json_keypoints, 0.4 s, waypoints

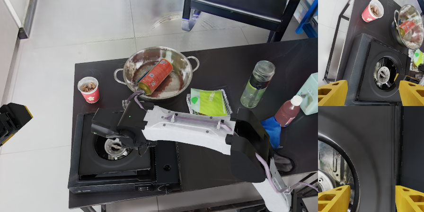R 281 55 116, 43 -12 -90, -9 -99 9, 46. L 280 339 287, 57 -41 -71, 14 -80 58, 56. Camera -88 66 826, 55 -10 -83, -18 -98 0
{"right": {"points": [229.1, 69.1, 223.4, 283.5, 88.1, 113.0, 277.6, 22.3, 118.8]}, "left": {"points": [211.7, 389.1, 372.4, 285.2, 309.0, 309.0, 274.8, 370.0, 265.2]}}

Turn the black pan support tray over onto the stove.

{"right": {"points": [227.8, 64.6, 215.1, 279.1, 91.5, 102.7, 272.7, 12.5, 109.1]}, "left": {"points": [211.6, 389.7, 371.8, 285.1, 309.2, 308.6, 273.7, 370.6, 263.8]}}
